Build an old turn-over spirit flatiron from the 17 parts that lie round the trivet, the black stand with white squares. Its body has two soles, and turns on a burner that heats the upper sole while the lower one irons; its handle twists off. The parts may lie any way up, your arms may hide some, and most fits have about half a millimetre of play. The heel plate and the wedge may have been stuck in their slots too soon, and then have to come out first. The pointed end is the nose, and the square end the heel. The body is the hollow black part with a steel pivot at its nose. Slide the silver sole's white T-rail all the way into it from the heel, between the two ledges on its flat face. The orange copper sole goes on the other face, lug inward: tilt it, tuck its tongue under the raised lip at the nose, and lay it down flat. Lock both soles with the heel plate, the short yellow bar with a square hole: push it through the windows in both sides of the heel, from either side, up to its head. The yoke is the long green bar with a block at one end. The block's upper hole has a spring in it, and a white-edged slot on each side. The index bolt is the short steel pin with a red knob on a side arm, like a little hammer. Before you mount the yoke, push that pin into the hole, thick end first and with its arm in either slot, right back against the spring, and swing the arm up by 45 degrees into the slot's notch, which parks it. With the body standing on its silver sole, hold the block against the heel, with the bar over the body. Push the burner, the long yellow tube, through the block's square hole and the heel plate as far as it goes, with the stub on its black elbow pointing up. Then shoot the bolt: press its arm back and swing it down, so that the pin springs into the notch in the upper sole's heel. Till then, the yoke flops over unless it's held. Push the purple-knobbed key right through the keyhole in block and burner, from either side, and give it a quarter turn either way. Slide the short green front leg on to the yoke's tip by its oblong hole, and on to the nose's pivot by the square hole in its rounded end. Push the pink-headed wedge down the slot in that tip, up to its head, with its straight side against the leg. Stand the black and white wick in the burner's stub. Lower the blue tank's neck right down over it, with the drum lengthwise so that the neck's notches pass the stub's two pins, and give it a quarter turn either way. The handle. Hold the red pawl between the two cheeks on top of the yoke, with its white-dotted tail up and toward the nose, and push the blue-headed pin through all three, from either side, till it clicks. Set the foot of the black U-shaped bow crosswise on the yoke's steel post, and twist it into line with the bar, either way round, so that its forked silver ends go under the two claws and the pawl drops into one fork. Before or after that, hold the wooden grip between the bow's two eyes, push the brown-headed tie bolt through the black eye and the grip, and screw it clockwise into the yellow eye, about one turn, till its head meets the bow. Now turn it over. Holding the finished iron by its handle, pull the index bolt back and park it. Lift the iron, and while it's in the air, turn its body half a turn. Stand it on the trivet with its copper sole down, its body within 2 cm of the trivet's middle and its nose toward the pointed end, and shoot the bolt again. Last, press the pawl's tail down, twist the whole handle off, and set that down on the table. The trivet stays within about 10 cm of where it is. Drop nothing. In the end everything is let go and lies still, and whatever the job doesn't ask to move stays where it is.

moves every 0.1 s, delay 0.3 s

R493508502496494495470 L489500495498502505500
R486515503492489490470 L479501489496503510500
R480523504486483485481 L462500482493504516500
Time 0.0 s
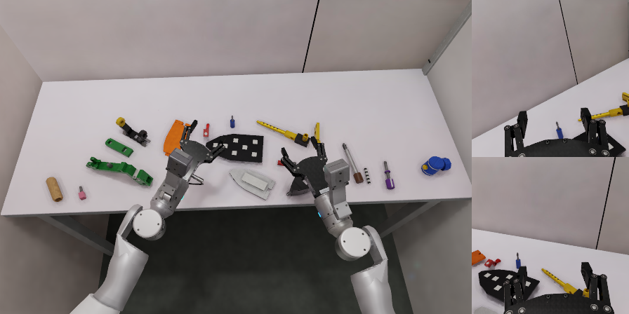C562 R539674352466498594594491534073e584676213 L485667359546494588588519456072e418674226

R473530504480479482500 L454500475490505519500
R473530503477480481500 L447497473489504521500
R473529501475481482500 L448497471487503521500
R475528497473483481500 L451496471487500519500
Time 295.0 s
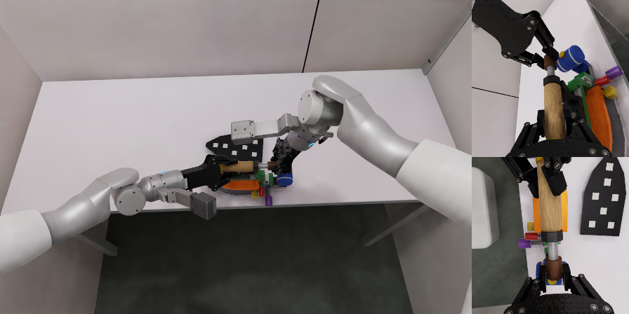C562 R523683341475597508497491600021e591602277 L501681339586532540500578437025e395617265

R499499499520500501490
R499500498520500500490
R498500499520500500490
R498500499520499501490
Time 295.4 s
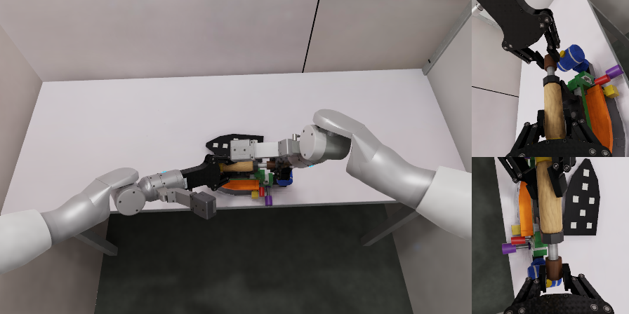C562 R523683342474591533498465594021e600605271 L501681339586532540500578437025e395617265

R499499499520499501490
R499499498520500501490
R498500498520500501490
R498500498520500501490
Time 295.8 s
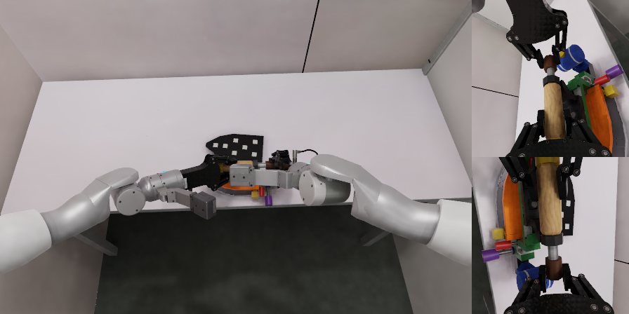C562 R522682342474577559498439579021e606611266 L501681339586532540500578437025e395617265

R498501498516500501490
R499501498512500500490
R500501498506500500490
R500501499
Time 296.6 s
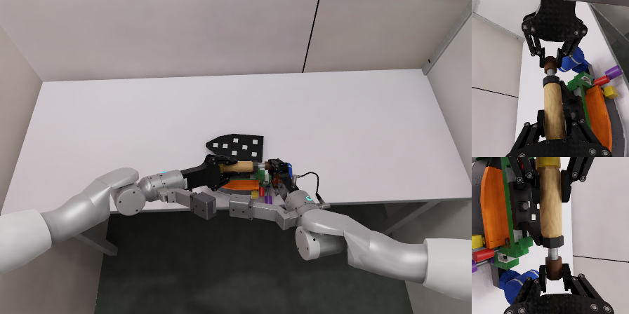C562 R522682342473552581499415553021e609622262 L502681338586532540500578437025e395617265

R499500501483500499490 L499499502
R499500501484500499490
R499500500484500499490
R498500500483500500490
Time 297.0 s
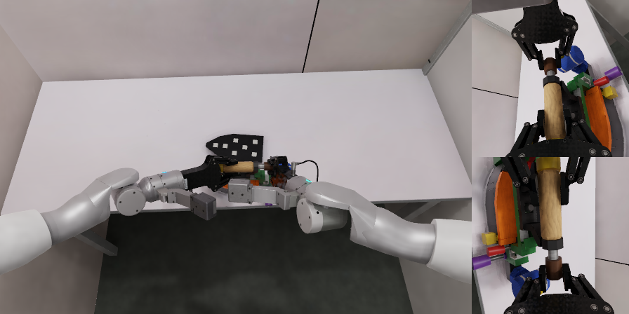C562 R521682341474570567498430572021e608615265 L502681338586532540500578437025e395617265

R499500500483500499490
R499500501484500499490
R499500501484500499490
R499500501483500499490
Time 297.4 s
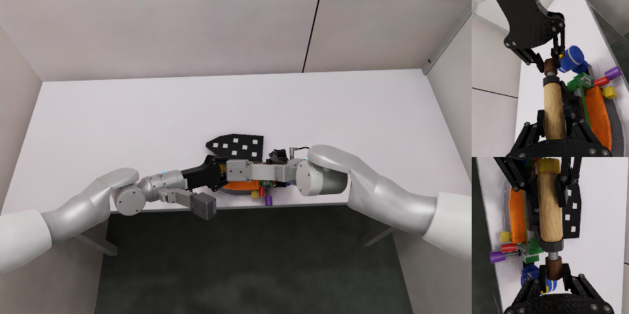C562 R521682341474584547498451587021e603608269 L502681338586532540500578437025e395617265

R499500501483500499490
R499500501483500499490
R500500501486500499490
R500500501489500499490e483500509
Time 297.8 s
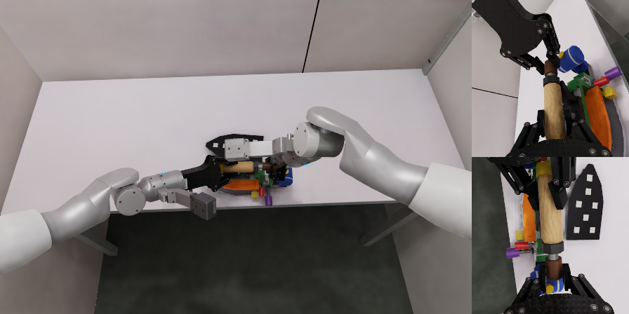C562 R520683341474594524498474597021e596604274 L502681338586532540500578437025e395617265

R500500501495500500490
hold
hold
hold
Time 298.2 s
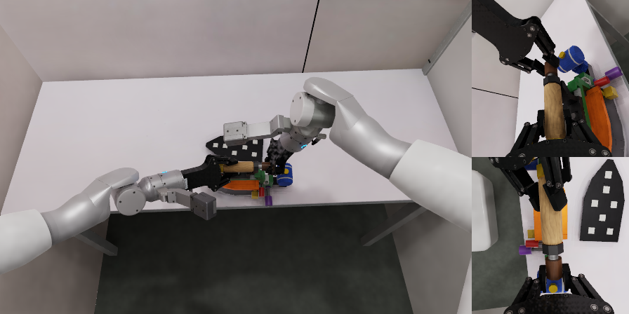C562 R520683340475597506497493600021e588602278 L502681338586532540500578437025e395617265

hold
R501500500500500500538 L500500500500500500516
R501500500500500500538 L500500500500500500516
R500501500500500500531 L500500500500500500513
R500501499500500500511
hold
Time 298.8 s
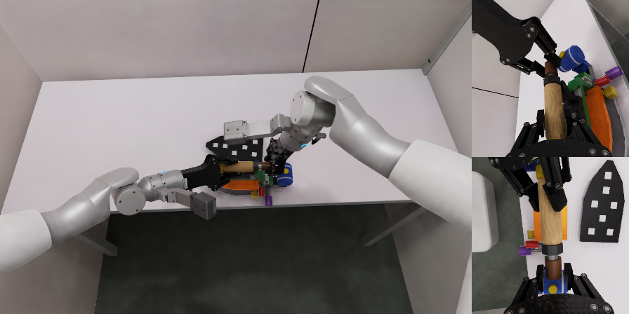C562 R520683341475597506497493600037e588602278 L502681338586532540500578437031e395617265

hold
hold
hold
hold
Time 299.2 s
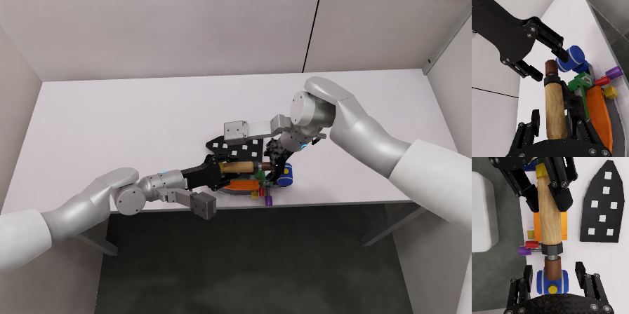C562 R520683341474596506497493600057e588602278 L502681338586532540500578437039e394617264

hold
L491497495
L481493491
L479486487498499497500
L482480486496499495500
R500500501508500501500 L487471496496497494500
R499500502517500502500 L490463508496494493500
R498500498527499502500 L494467518499494495500
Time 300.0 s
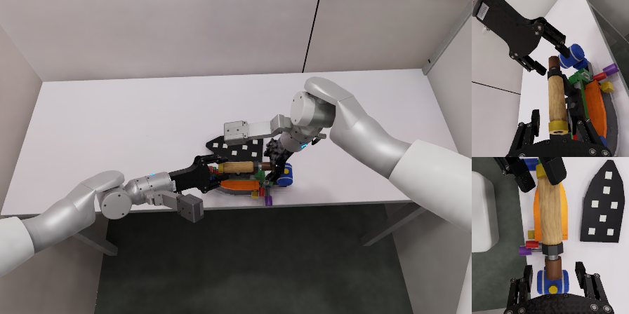C562 R520683341475596506497493600057e590603278 L495677335586531540503576435039e389615259

R498500496535499502500 L496476523501494499500
R497501491536499502500 L497486520500495501500
R497502491536499501500 L499489514501497501500
R497503491537499501500 L499496507e500504500
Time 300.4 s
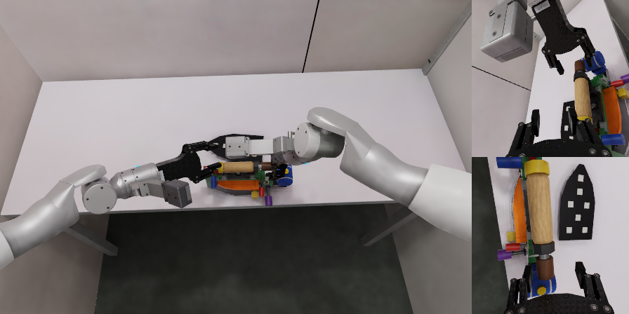C562 R520682344474589538499460592057e599607272 L491664340585526546514573433039e386612255

R498507490537499502500 L500499502e499505498
R499511490534499501500 L499502499
R500512491532500500500 L499502499
R500511494528501501500
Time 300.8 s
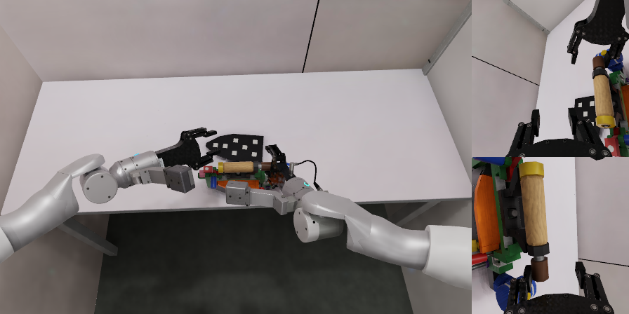C562 R520678344473550582500415552057e608621263 L490660345583526550516574434039e386611256

R501513495523501501500
R501510498516500500500
R501507500510500499500
R500502501505500500500
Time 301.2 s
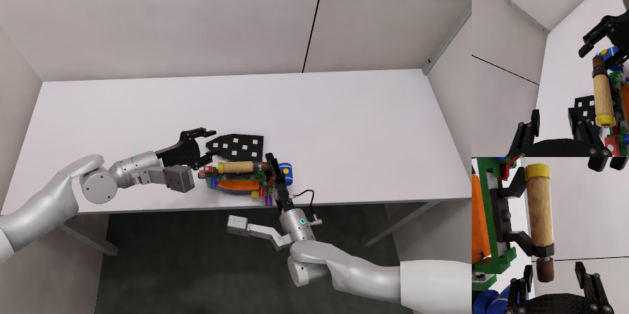C562 R519679342472506596501400506057e605638258 L490661345583526550516574434039e386612256

R499502500
hold
hold
hold
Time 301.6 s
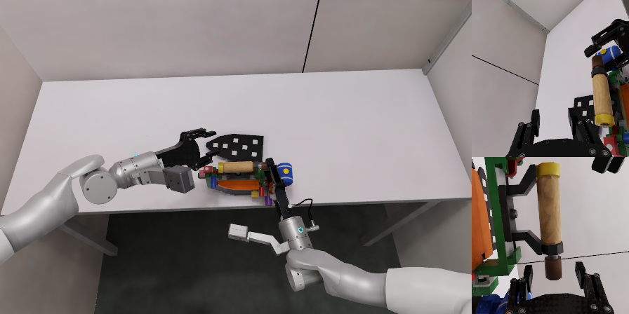C562 R520681341472493596501400493057e602645257 L490661345583526550516574434039e386612256

R500500502
R501500502501500500500
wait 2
R499500500500500500460
R499500500500500500460
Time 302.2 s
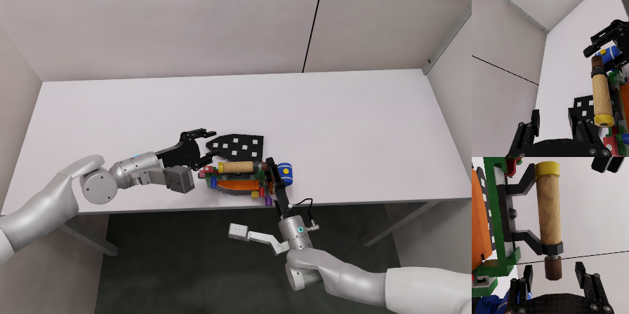C562 R520681341472493596501400493057e602645257 L490661344583526550516574434039e386612256

R500500500500500500460
R500500501500500500475
R500500501500500500480
R500500500500500500480
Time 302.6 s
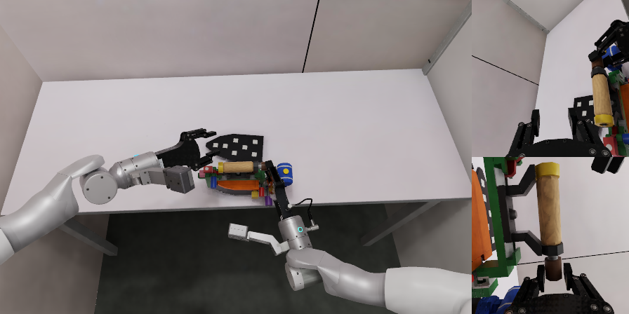C562 R520681341472493596501400493023e602645257 L490661344583526550516574434039e386612256

R500500500500500500480
R500501500493500499490
R500501500485500499490
R500501500479500499490
R500500499478500499490
R500500498477499499490
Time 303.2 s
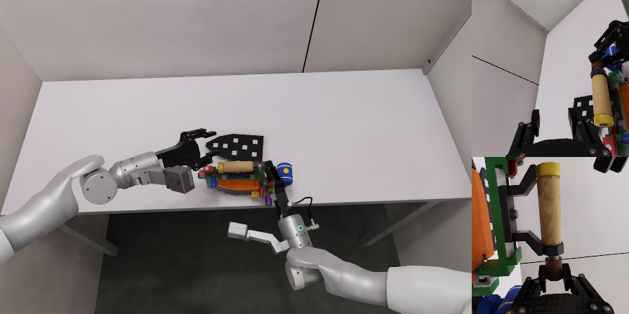C562 R520681342472500596500400500021e603642257 L490661344583526550516574434039e386612256

R500500499477499499490
R500500499477500499490
R500500499477500499490
R500500499478500499490
